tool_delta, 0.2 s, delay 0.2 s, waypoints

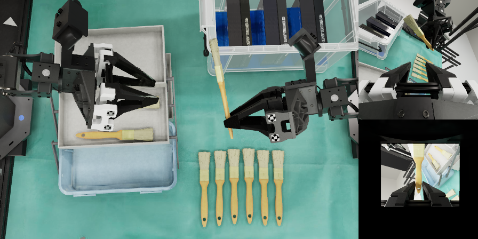R 74 553 105, -95 31 -10, 23 84 49, 13. L -60 521 147, 93 36 -1, 18 -50 -85, 35. Camera 799, -2 98 18, 100 2 0

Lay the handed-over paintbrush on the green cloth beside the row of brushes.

R448514469477477521487 L483490477517470514501
